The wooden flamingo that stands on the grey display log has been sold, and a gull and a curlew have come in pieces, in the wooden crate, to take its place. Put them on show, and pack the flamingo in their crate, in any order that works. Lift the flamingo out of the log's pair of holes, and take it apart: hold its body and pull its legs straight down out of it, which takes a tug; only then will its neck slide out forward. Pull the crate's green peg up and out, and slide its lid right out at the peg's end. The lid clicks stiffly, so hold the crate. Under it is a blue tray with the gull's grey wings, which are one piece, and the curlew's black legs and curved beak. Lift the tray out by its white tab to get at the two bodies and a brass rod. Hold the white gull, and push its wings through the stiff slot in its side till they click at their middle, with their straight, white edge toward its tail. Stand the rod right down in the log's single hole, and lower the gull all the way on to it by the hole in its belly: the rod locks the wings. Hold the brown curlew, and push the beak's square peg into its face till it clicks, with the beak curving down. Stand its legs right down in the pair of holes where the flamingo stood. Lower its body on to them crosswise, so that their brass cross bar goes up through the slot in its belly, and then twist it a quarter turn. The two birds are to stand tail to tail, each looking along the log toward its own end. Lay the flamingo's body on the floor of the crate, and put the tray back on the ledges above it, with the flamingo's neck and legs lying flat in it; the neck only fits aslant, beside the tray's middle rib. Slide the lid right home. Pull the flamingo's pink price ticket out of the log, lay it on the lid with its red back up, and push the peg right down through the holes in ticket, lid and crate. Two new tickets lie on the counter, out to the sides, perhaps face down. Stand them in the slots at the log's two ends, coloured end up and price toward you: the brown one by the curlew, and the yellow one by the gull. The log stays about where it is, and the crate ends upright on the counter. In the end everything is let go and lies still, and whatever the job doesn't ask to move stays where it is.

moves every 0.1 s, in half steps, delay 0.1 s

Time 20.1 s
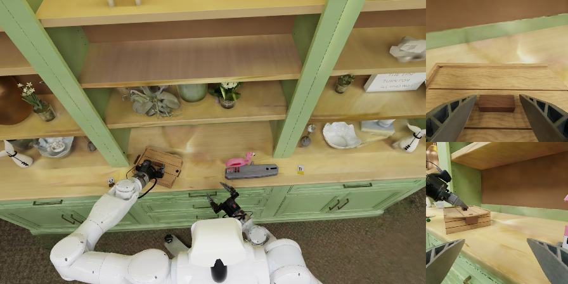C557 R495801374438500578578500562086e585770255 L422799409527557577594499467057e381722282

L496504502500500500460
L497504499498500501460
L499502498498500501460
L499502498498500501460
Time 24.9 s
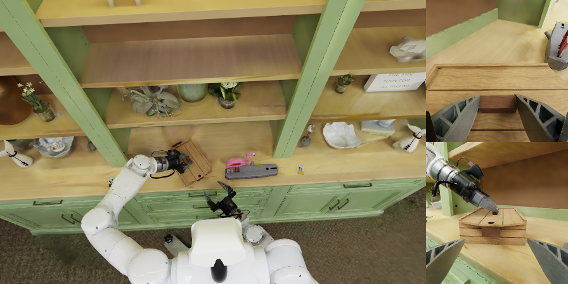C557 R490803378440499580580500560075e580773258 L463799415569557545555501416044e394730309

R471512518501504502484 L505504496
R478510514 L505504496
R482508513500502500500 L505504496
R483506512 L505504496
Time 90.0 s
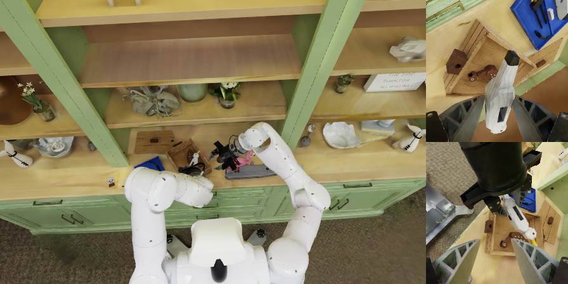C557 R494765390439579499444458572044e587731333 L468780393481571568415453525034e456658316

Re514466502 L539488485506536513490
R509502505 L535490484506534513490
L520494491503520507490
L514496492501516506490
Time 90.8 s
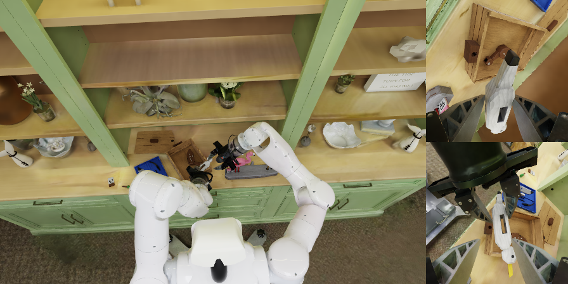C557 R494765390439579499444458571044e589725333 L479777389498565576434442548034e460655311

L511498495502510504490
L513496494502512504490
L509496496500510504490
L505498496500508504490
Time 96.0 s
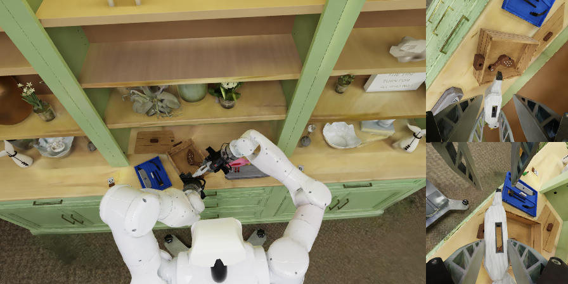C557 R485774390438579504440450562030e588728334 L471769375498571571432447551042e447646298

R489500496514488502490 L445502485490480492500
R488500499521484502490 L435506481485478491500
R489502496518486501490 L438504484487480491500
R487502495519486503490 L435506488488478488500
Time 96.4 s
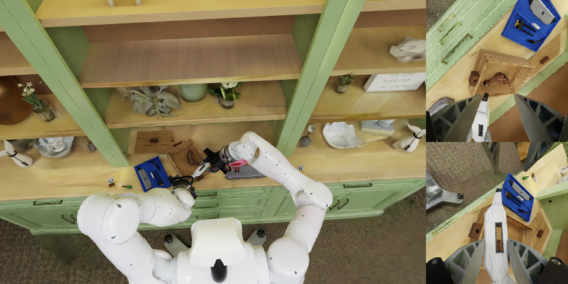C557 R483773391436577508435441549030e589729333 L460770372494577563423456546044e436646293

R487502495521482504490 L431508487486476489500
R490502493516486502490 L439506492488478492500
R489502496518486501490e501518493 L441510500489476490500e453514493
R483500497525482502490e500522491 L434518504487472486500e448520501
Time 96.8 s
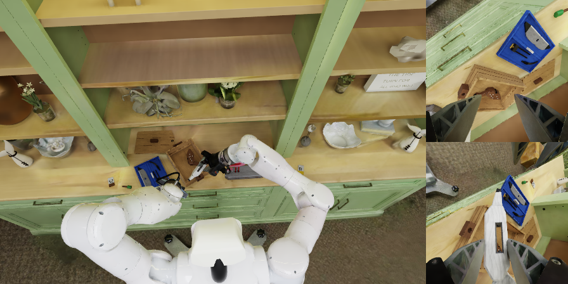C557 R480773391434574512432434533030e590730332 L447772370490583555414465537044e428646289

R484498494517486503490 L451516504491478489500
R486498493517486503490 L454520514491478491500
R485496500524482505490 L446530522489474490500
R489498496517486503490 L455524518492478493500
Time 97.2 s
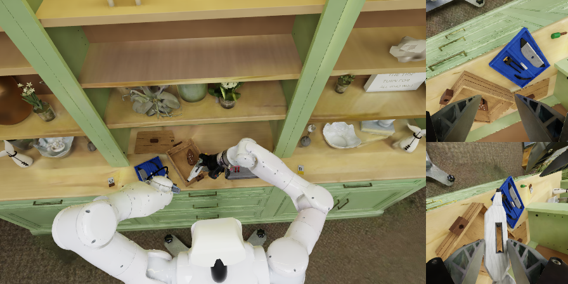C557 R477772390431570515431429515030e590733330 L437775372488587547406474524044e422650291

R487500495516488502490 L459526521492478493500
R480498496521484502490 L454534529491472491500
R483500492516486502490 L460528527494476492500e475528533
R479500492516486502490 L459530525493478490500e475532531
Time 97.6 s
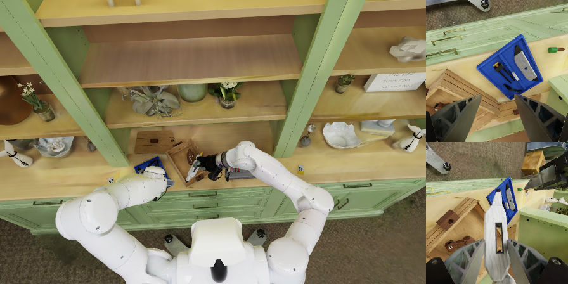C557 R474771390428567518432427498030e591734329 L428780377486590541402481509044e420654297

R472498491520484504490e489522496 L455534531492474488500
R474498490515488504490e489522496 L460528527492478493500
R476496491511492504490 L461530526492478493500
R474494492512490503490 L454534534491472491500
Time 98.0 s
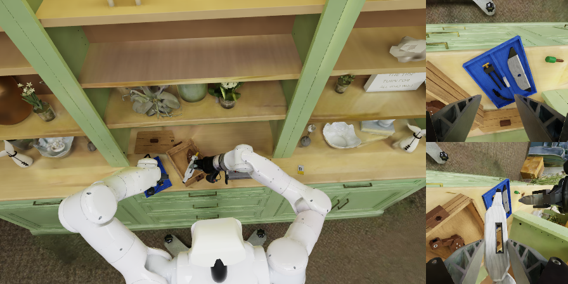C557 R469770390425563519434426483030e589737329 L421786383486593534401487494044e416659304

R479496492510492502490 L462530528494478492500
R483498492507494501490 L462530528494478492500e483538530
R486498493506496499490 L458534532492472488500
R488500492 L460528529494478492500
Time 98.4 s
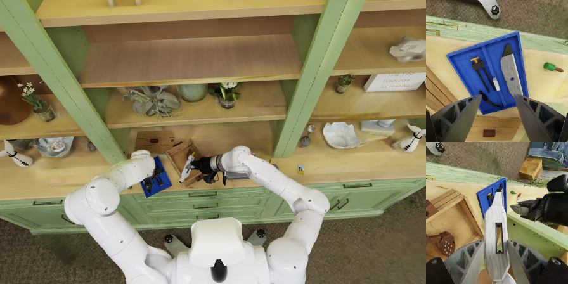C557 R465769389423560520437427475030e588738329 L411793390487596526404494474044e414667311

R493502494 L463526525495480494500
L468526526494480492500
L467524524495482494500
L479516516496488495500
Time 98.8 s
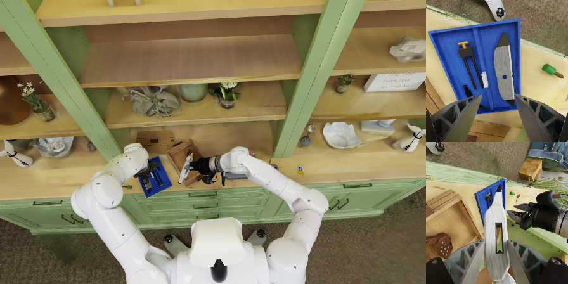C557 R464769388423560520437427474030e587739329 L405797394488597521407497463044e413674317

L483512512496490495500
L483512512497490497500
L485512511499492498500
L491510509498494496500
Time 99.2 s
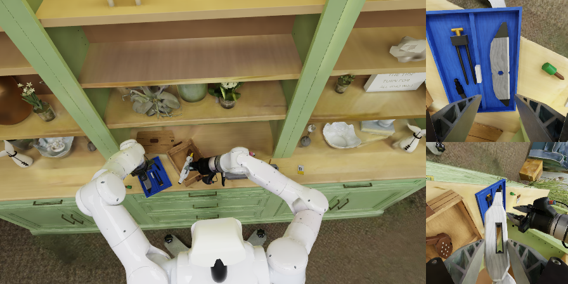C557 R464769388423560520436427474030e587739330 L401799397489598518410498456044e413678320

L492508506497494497500
L494506505
L494506505499496498500
L494506505498494496500
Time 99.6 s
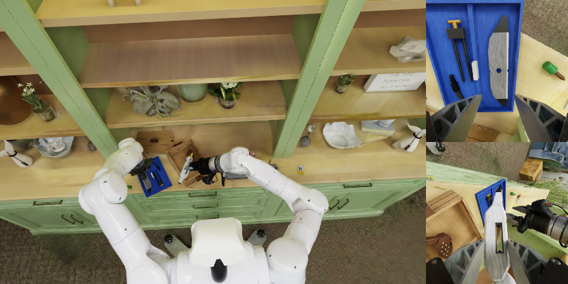C557 R464769388423560520436427474030e587739330 L400801398490598517412499453044e413681322

L492508506498494496500
L495506502
hold
hold
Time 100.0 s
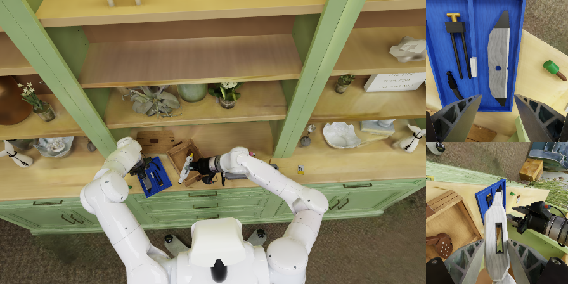C557 R464769388423560520436427474030e587739330 L398802399491598516413500451044e413683323

hold
L500506500
L500512500
L500516500
L500516500
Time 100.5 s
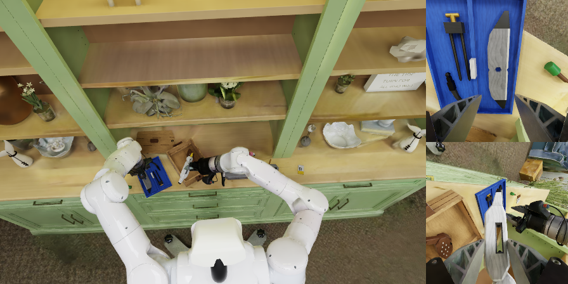C557 R464769388423560520436427474030e587739330 L399803399492598515413500450044e413683323

L498512501
L498512501498500501500
L499514503
L503512501
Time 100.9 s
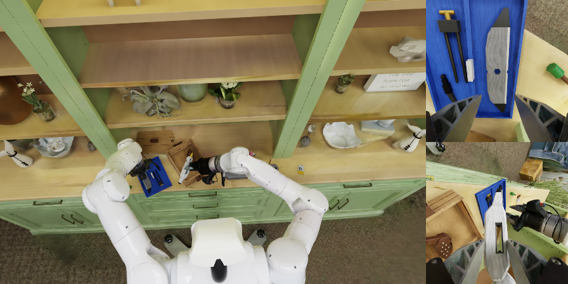C557 R464769388423560520436427474030e587739330 L398806399491599515413500450044e413685324

L502512499
L499514503
L499514503
L499512503
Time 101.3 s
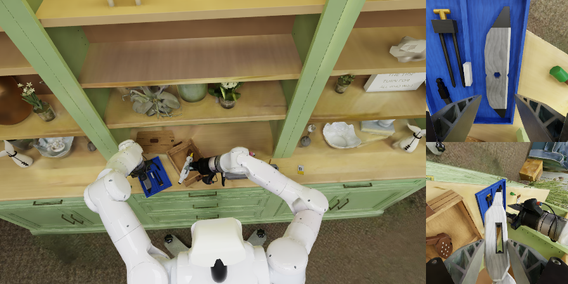C557 R464769388423560520436427474030e587739330 L398809399491599514413500450044e414687325

L500512504
L500512504
L500512504
L500512504
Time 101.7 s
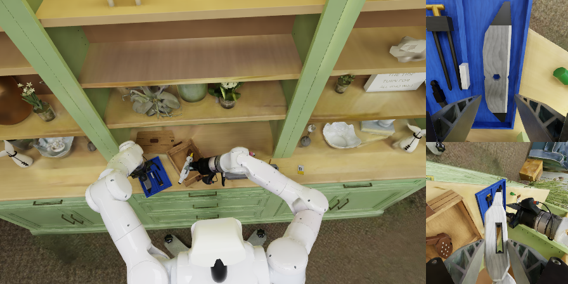C557 R464769388423560520436427474030e587739330 L398811399491599514413500450044e414689326

L502512504
L500512504
L500514504
L500512504
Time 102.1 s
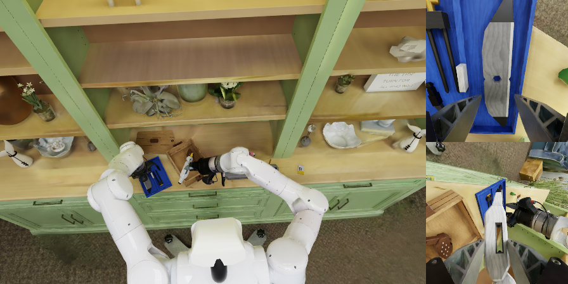C557 R464769388423560520436427474030e587739330 L398813400491599514413500450044e414691327

L502510504
L500508504
L501508502
L501508502
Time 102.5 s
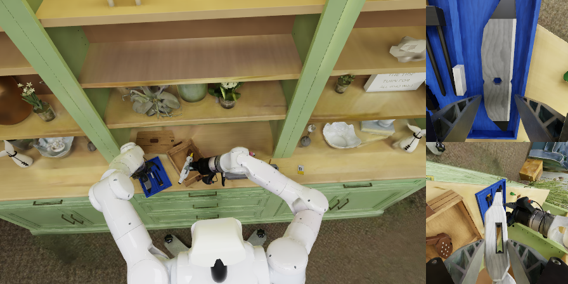C557 R464769388423560520436427474030e587739330 L398815400491599514413500450044e414692327

L501506502
L500500500
L500500500
hold
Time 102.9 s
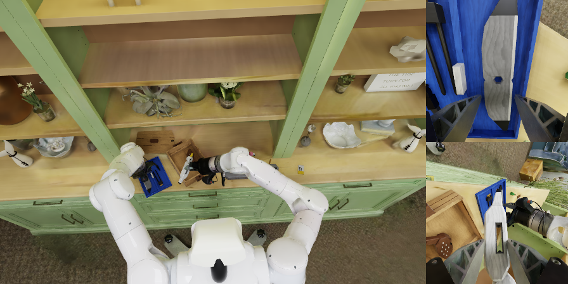C557 R464769388423560520436427474030e587739330 L397816401491599515413500450044e415693328

hold
L500500500500500500460
L500500500500500500460
L500500500500500500467
L500500500500500500467
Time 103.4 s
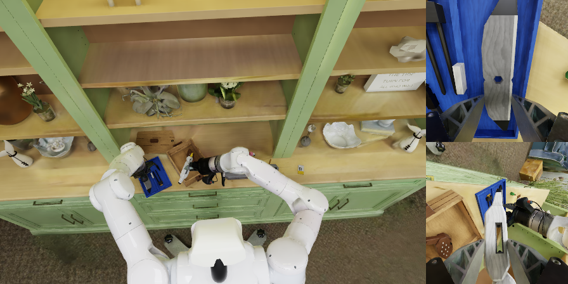C557 R464769388423560520436427474030e587739330 L397816401491599515413500450033e414692327

L500502500500500500467
L500496500
L500488500
L500472500
L499460498
L497454499
L497454499
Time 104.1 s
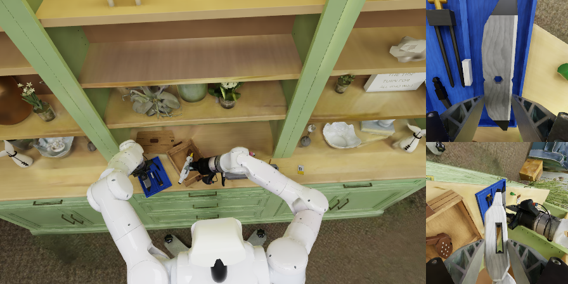C557 R464769388423560520436427474030e587739330 L398810401492599515413500450033e414689326

L497472499
L497490499
L496502495
L496502495
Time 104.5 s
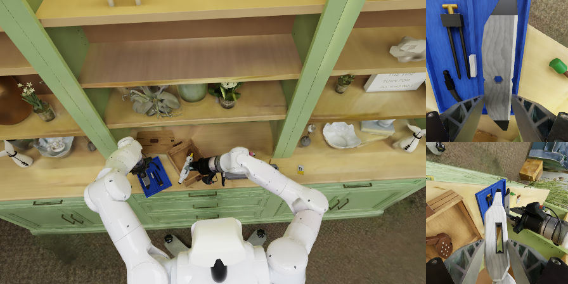C557 R464769388423560520436427474030e587739330 L398805401492598515413500450033e414686325

hold
hold
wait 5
R521490497496502502490 L524490505503496492490
R541478495490504502490 L548482509506494484490
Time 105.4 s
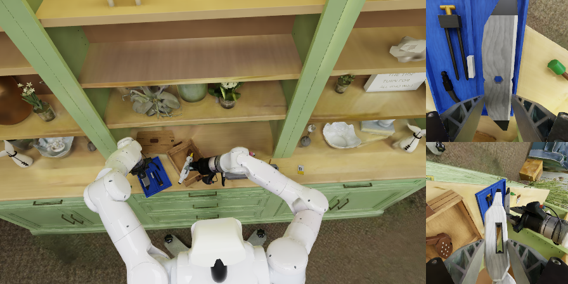C557 R465769388423560520437427475030e588738329 L398805400492599515414501450033e414686324

R548484498493506503490 L566474516508494479490
R539494500498506505490 L572474518507492477490
R527504497500506504490 L557478514507494481490
R520512500502504505490e517518475 L556478512508494483490
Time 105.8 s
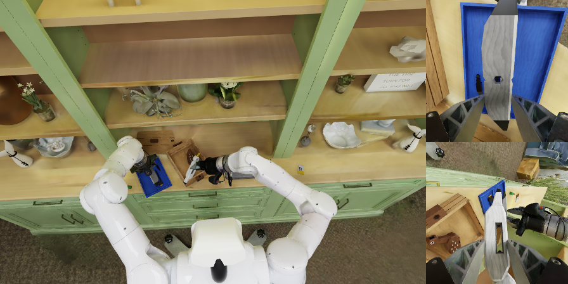C557 R472767387422559520438424480030e594737325 L410801403505598519417514446033e412683322

R516518497503502507490e515524471 L566476514508492479490
R520528495501504508490 L575472516509492476490e480500485
R511518495 L547482512504496485490e482504489
R503520497503502503490 L548482509504496485490
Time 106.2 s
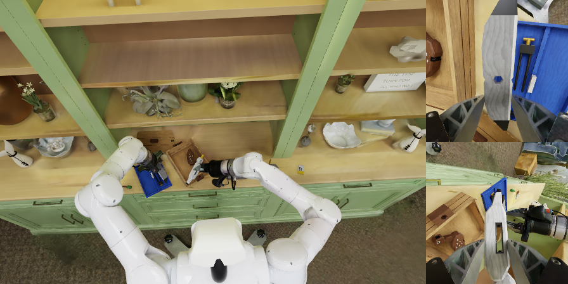C557 R476770387420555523440422480030e597741320 L421797405516596524423527443033e410682320

R498524501507500506490 L561478514507492481490
R501536497508500507490 L575472515509492476490
R504528498 L549480511506496484490
R502522495 L546482510506496484490
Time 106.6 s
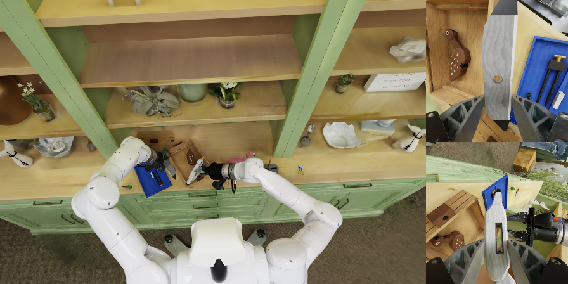C557 R475775387418551526443421475030e599743317 L432793407526592529429539441033e408682318

R497514499502500504490 L557478514507494481490
R498518501 L560476512507494481490
R500516500501500502490 L541482508505496487490e488508492
R500508500e497512493 L534486507504496489490e486510493
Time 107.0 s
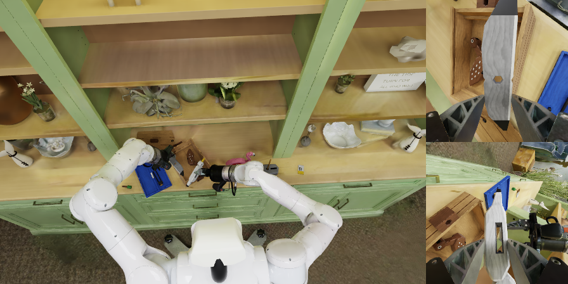C557 R475777387417549527445421474030e599745315 L442789409535587534437549440033e407682317

L530488508502496490490
L531490506502498490490
L524492505503498492490
L521494504502498495490
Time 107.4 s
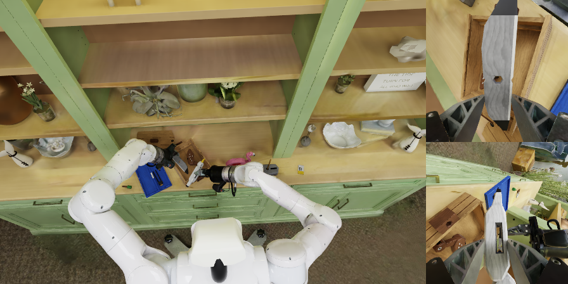C557 R475778386417549527445421474030e598746315 L447787410539584536441554439033e405683316

L517494503502498495490
L515494504
L515494504502498495490
L517492503
